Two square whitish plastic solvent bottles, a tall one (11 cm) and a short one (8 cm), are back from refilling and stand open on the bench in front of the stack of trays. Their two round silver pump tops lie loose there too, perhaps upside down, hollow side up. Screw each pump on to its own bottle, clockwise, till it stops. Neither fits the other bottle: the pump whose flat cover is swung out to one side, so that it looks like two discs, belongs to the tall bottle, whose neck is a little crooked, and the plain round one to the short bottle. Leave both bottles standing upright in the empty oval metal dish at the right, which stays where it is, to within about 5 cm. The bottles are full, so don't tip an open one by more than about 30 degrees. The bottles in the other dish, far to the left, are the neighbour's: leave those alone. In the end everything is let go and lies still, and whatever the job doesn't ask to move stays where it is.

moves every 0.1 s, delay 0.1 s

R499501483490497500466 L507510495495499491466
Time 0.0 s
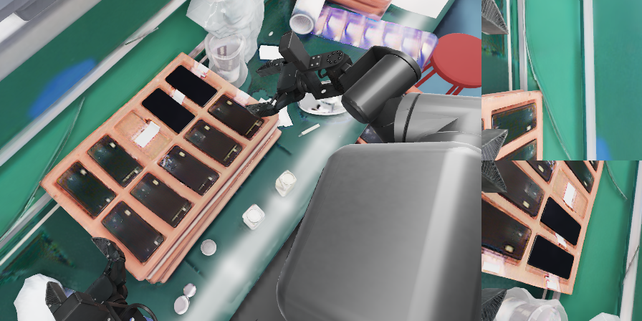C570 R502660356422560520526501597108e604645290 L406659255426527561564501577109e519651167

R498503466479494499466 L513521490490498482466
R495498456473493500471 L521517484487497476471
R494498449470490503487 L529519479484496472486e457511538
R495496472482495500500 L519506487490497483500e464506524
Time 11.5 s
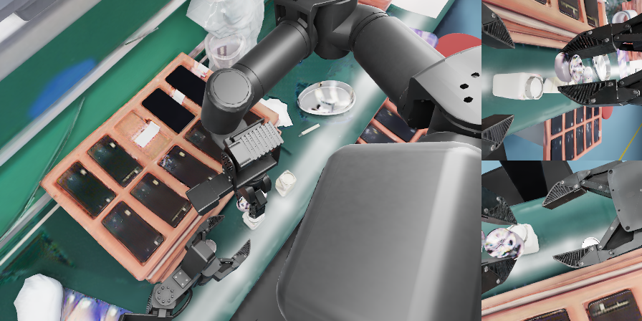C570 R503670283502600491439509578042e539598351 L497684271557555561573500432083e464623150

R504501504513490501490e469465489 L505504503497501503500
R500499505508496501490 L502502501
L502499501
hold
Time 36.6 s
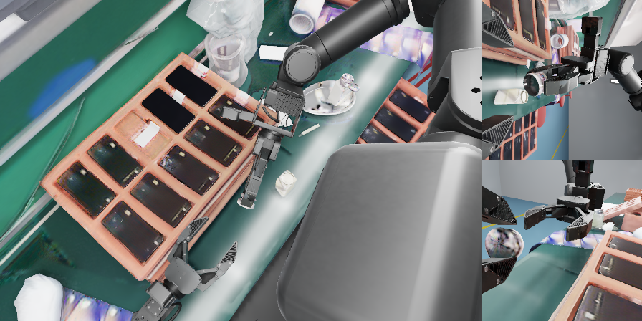C570 R504670285472552420499584555042e585587359 L493672274563511577577501436085e456618157

R517502527531483502490 L535522528494504505500
R517503527531484501490 L535521528494504505500e502518521
R518504526531484501490 L535522527494504505500e503519523
R519503523530483500490 L534520528494503504500
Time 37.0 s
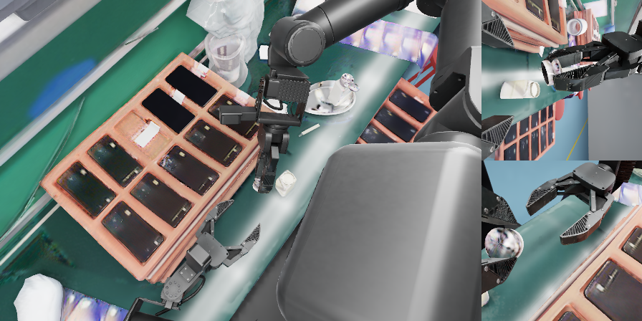C570 R514674297490585448484550585042e583582360 L507682285566524572574501432085e455624167

R520504523531483500490e477502502 L534522528494504505500
R518505521529484500490e475505502 L531519524495504505500
R519506517525485499490 L526518521495503504500
R515505512518489498490 L518514515496502503500
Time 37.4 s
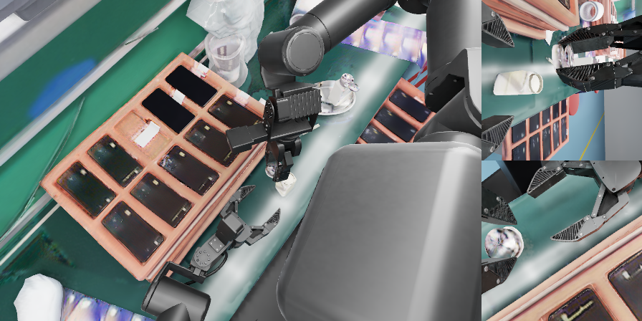C570 R522676308499599489464510593042e575582361 L520690295567534566571500429085e456630177

R511503507512492498490 L512509511498501503500
R505501504506496499490 L505506505e504505504
R502500499 L502503501e504504500
hold
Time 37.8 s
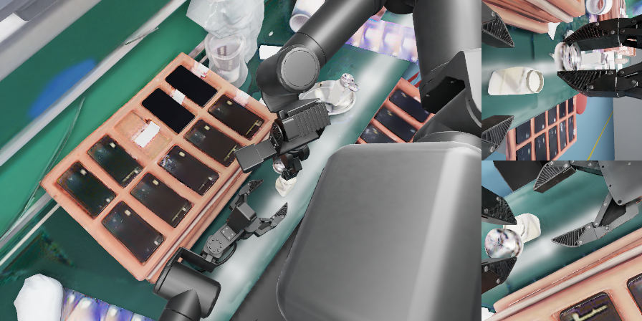C570 R525677309502600500458501591042e569583361 L523692297566536565570501429085e458632182

hold
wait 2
L508508508
L516514516499501499500
L522517521
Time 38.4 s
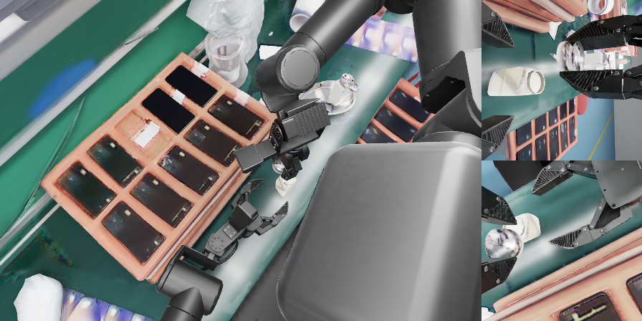C570 R525677309501600500458501591042e569583361 L526695301567536565570500428085e460635185

L523519522
L520516519
L517513515
L508507508
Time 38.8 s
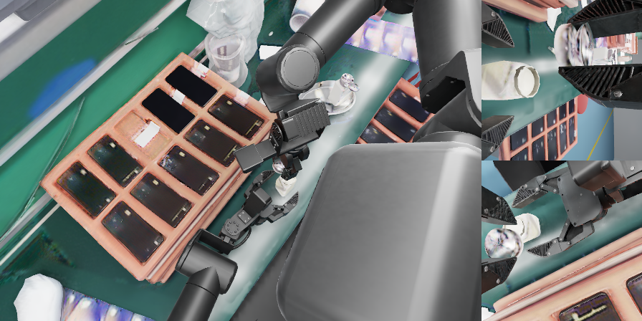C570 R525677309501600500458501591042e569583361 L534702308567537564569499428085e465639193

L504502502
hold
hold
hold
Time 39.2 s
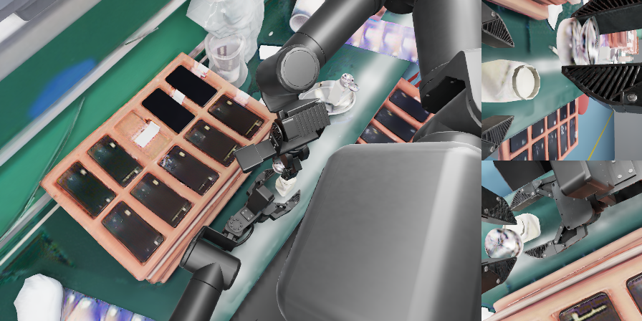C570 R525677309501600500458501591042e569583361 L535702309567536564569499428085e467640195

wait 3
L501500500500500500460
L500500500500500500460
L500499500500500500460
L500499500500500500471
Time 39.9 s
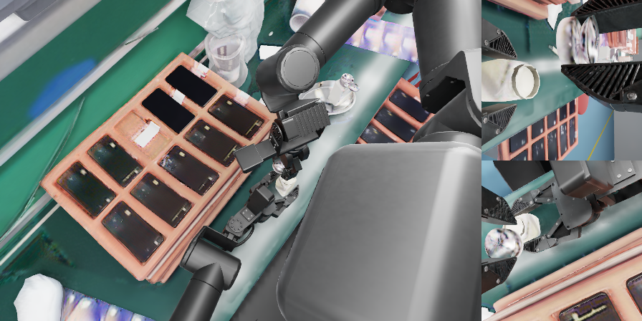C570 R525677309501600500458501591042e569583361 L535702309567536564569499428047e467640195

L500499500500500500482
L500500500500500500486
L500500500500500500486
L500500500500500500486
R500501500500502501490 L498493501500496500490
R500502500500503501490 L495486502500491501490
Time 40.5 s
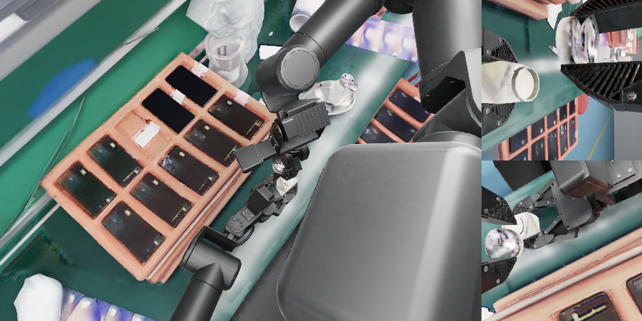C570 R525677309501600500459501591042e570583361 L534702309565537566571500430044e467640193

R502504500500505500490 L493487504500483501490
R501504500500507500490 L491493506500477500490
R502504500500507500490 L494497503499476500490
R502505500500506500490 L493498504499476500490
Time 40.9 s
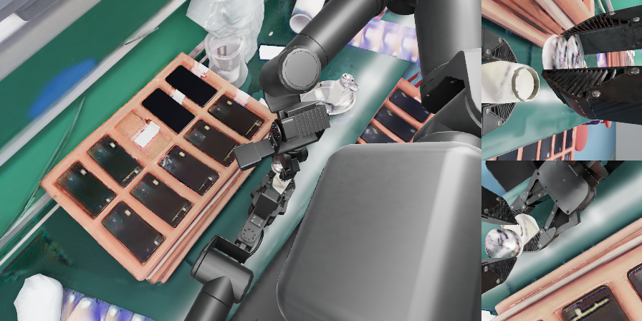C570 R524678309500600500466500594042e571583361 L529699311540539583589502455044e470642187

R503504499499505499490 L493496504500477500490
R502503500499505499490 L493498504499477500490
R500503501500504500490 L497497504500482500490e530514494
R501503502500504500490 L499497503500487499490e526511496
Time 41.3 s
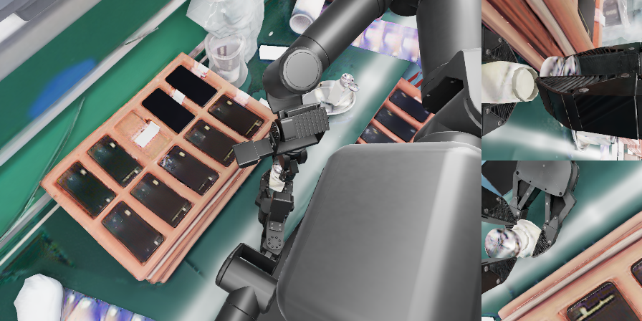C570 R525679309500600499472501596042e572584361 L526699313512540591599504486044e478647183

R501502501 L499499502500493499490
R501501501 L501498502
L499498501
L499498501
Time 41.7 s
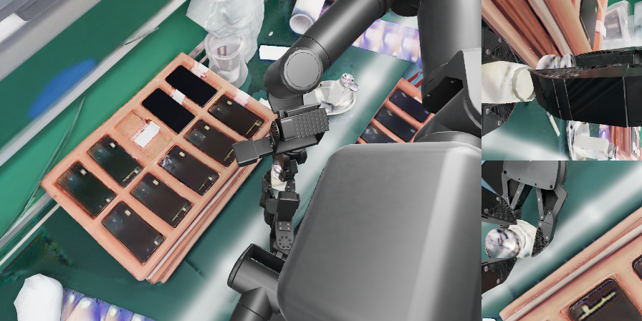C570 R525680309500600499474501596042e573584361 L525698313507540591600503492044e483649182

L499499501
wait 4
R502508499501503500490
R505515497502506500490
R506518496501503499490
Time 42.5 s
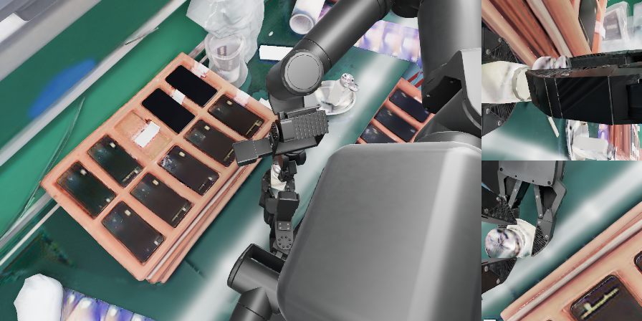C570 R525683310500600501479499598042e573585361 L525698313506540591600503492044e483649182

R504517496
R501515498
R501514501
R500508500500503500490
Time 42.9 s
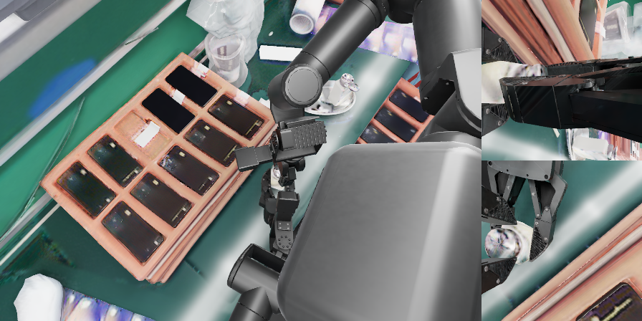C570 R526689308500600500479500598042e573588360 L525700313506541591600503492044e483649182

R501504501500506500490 L501496502
R501503502501521500490 L501494503
R501502503501536500490 L501494503
R503502502500540500490 L503494503
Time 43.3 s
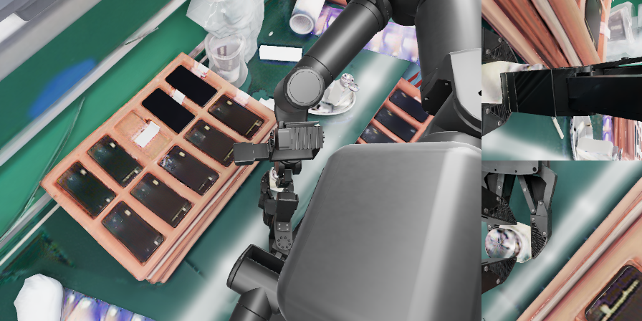C570 R525689308500600500510500600042e576589360 L524700313506542591600503492044e483649182

R503502502500540500490 L503493503
R503500501501540500490 L503494502
R502499501501540500490 L502494502
R502499500500540500490e514511496 L502495502
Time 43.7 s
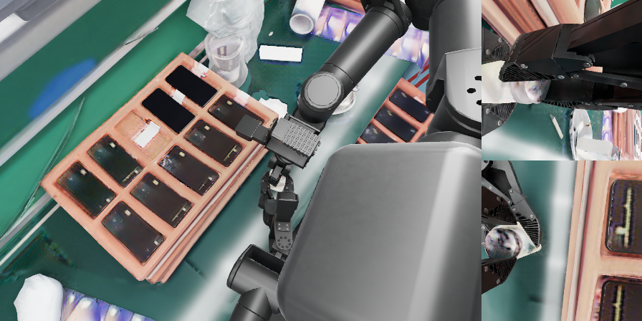C570 R525689308500600501565500576042e584591359 L525700313506541591600503492044e483649182

R502499500500541500490e509513496 L502496502
R502499499499537501490 L502497501
R501499498500531501490 L502498501
R500500498500526500490
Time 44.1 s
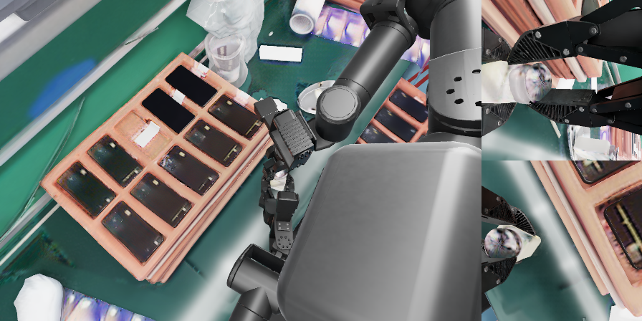C570 R526688309500600501595500531042e586596357 L525699313506541591600503492044e483649182

R500501497499521500490
R499500497499511501490
R499500496
R498500496
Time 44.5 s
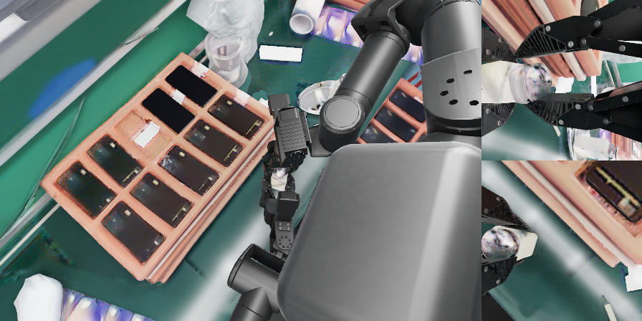C570 R526689310500600502599500512042e584599357 L525699313507541591600503492044e483649182

R498500496
R498500496
R498500496
R498500496
R498500496
R498499496 L499500500500500500534
R498499496 L499499500500500500534
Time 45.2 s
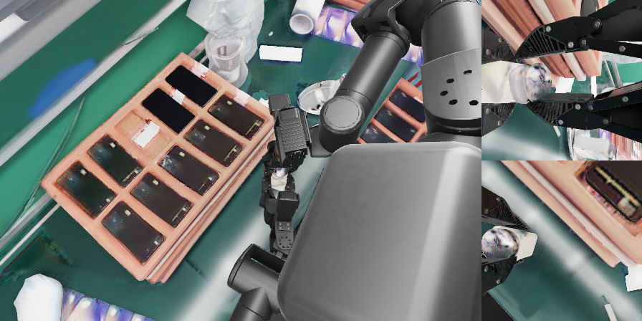C570 R526689310500600501599500512041e584599357 L526696314507538592600502492049e483649181

R499497497499498500490 L498501480498500501527
R501495498 L496497463497500501511
R504477509501491501490 L499482457497501500500
R508460517501484501490 L501469459
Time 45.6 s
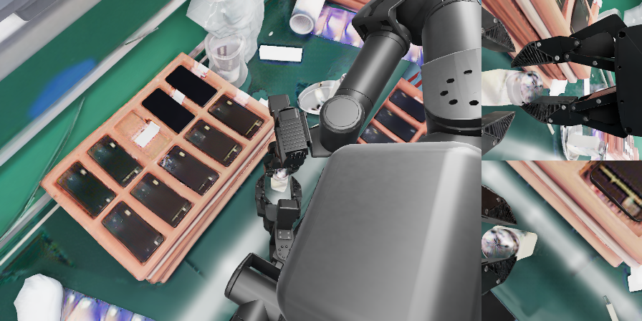C570 R528686310501600500598499519041e589595356 L524690305506539592600503492077e480646174

R518470538502475502490 L501464466
R525486554503467503490 L500466473
R537495568503463501490e566454469 L500479482e499493483
R541497573503460500490e553460469 L499490489e503497489
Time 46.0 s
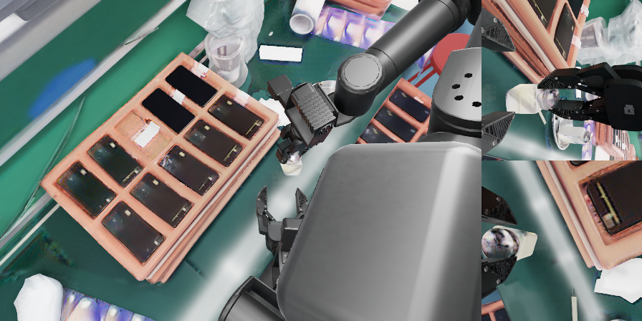C570 R536679322499600501584501554041e607580351 L524674295507538592600503491077e475641165

R534497558503471499490e534473478 L500502492
R540497562503470498490e526477480 L500507494
R538498567504468499490 L500510495
R529502572504477499490 L500510495
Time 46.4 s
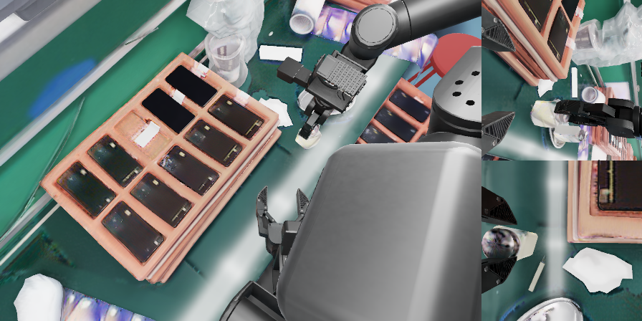C570 R552679344498600503549499587041e617572344 L524672294507538592600502492077e476640163

R520504573502485500490 L500510495
R510506569502493501490 L500510495
R505506562e489500508 L501508497
R500505543e489499509 L501505498
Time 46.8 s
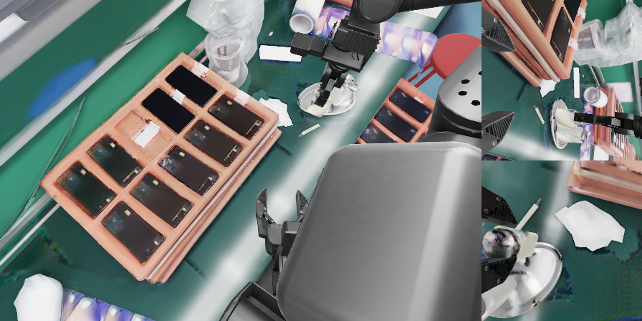C570 R559682371497600504537497593041e618571343 L524673293507539592600503491077e476640163

R503505530 L500503499
R500503514
R499500506
R498499501
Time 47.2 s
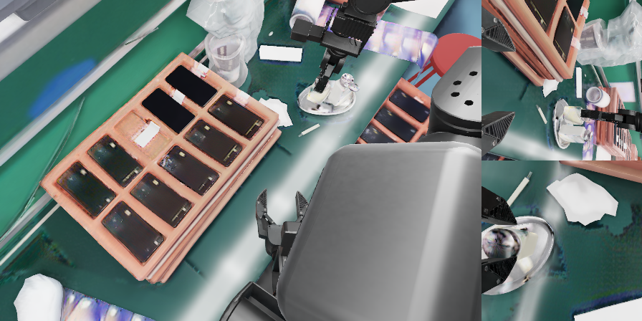C570 R560684378498600504537497593041e615571345 L524674293507540591600503491077e476640162

R498498501
R498498501
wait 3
R500502501
R501505501
R502507501
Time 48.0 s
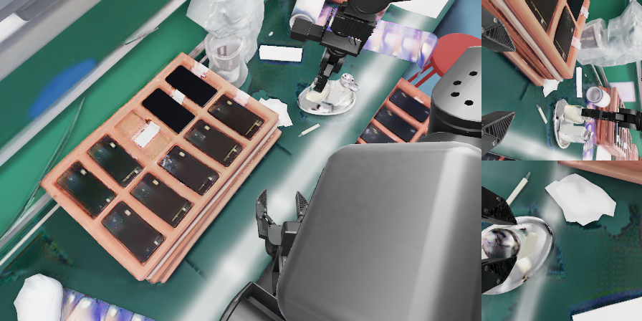C570 R559684379497600505537496593041e615571346 L524674293507540591600503491077e476640162

R504507500
R504507500500501499490
R504507501
R503508500
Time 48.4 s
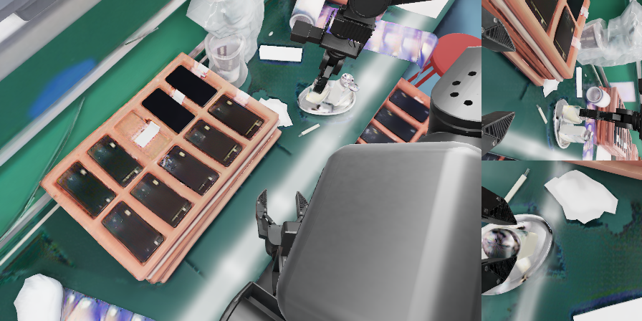C570 R560687379498600505538496592041e615572346 L524674293507540591600503491077e476640162

R502508500
R502508500
R502507500
R502508500
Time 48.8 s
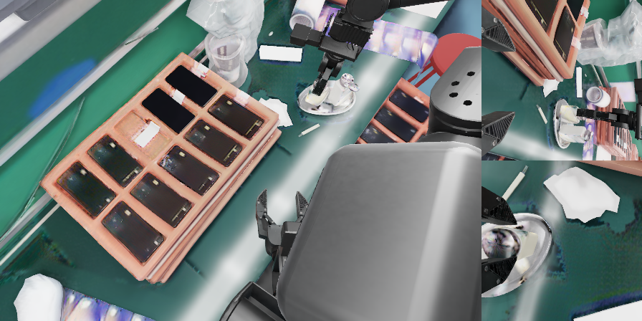C570 R560689379498600505538496592041e614572347 L524674293507540591600503491077e476640162

R502508500
R502508500
R502507500
R502505501
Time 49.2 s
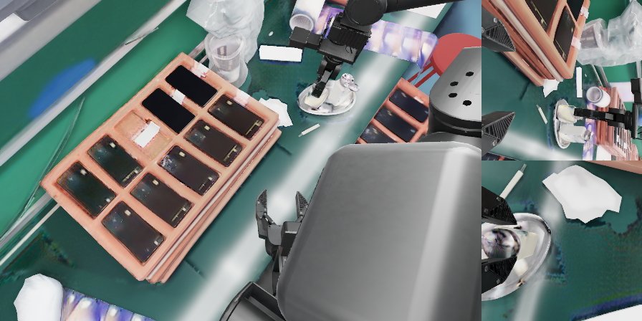C570 R560691379497600505538497592041e613573347 L524674293507540591600503491077e476640162

R500500500
hold
R500500500
hold
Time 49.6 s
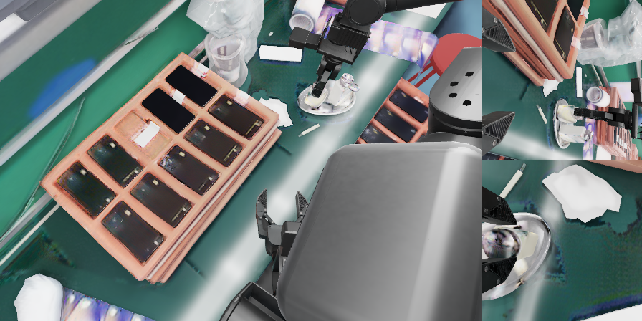C570 R560691379498600505538496592041e613573347 L524674293507540591600503491077e476640162

hold
R500500500500500501534
R500499500500500501534
R502485500500500500527
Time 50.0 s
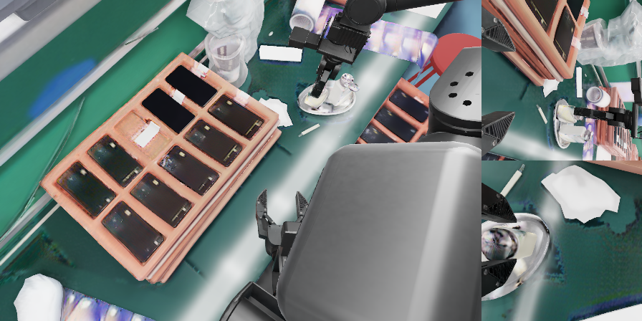C570 R560691379497600505538496592064e614572347 L524674293507540591600503491077e476640162

R501472499500500500510
R496460501
R496456501
R495465502
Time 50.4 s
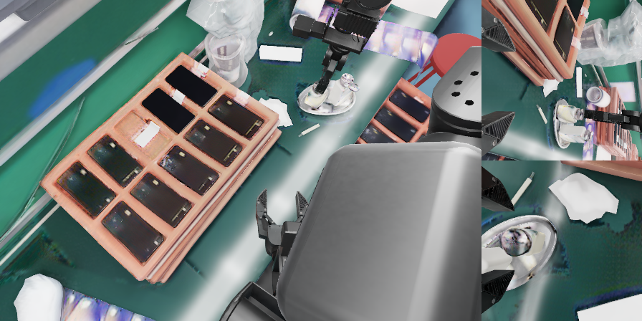C570 R561677379499600504539496592074e617570344 L524674293507540591600503491077e476640162

R495476501
R497488499
R498495500e499494499
R499499499e499495500
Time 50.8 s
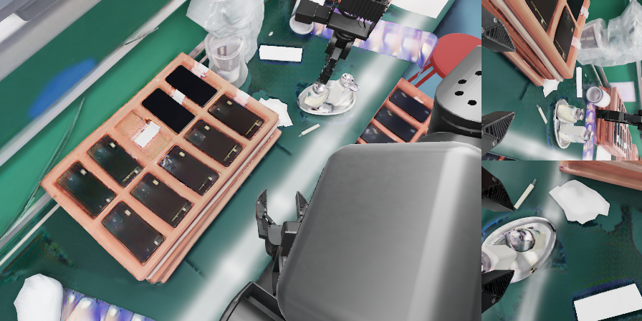C570 R560671380497600505539496592074e618568343 L524674293507540591600503491077e476640162

R501500498
R500500498
R499500498
hold
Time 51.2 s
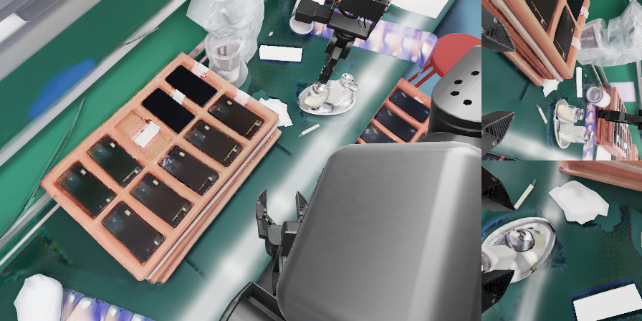C570 R560671379497600505538496592074e618567343 L524674293507540591600503491077e476640162

hold
hold
hold
hold
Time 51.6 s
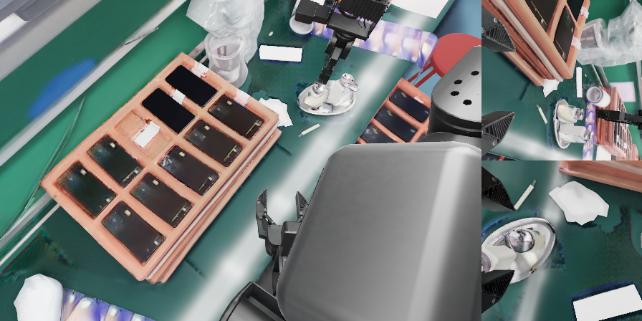C570 R560671379497600505538496592074e618567343 L524674293507540591600503491077e476640162

hold
hold
hold
hold
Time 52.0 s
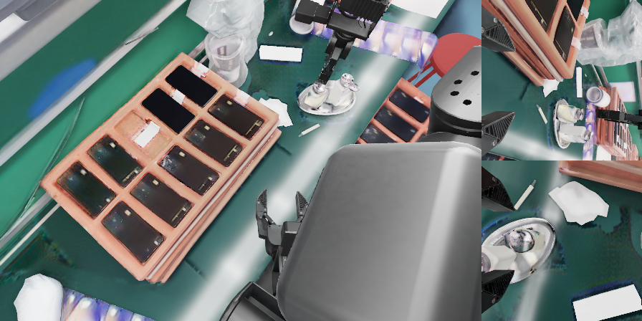C570 R560671379497600505538496592074e618567343 L524674293507540591600503491077e476640162

hold
hold
hold
hold
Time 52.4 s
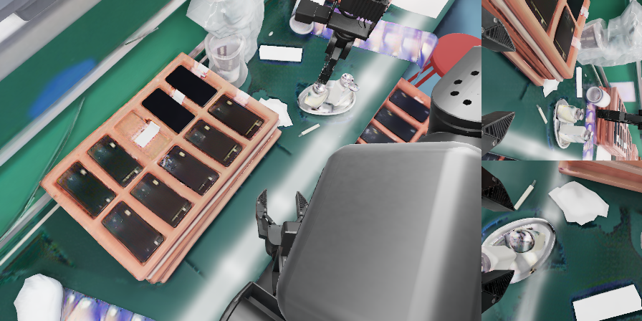C570 R560671379497600505538496592074e618567343 L524674293507540591600503491077e476640162

done
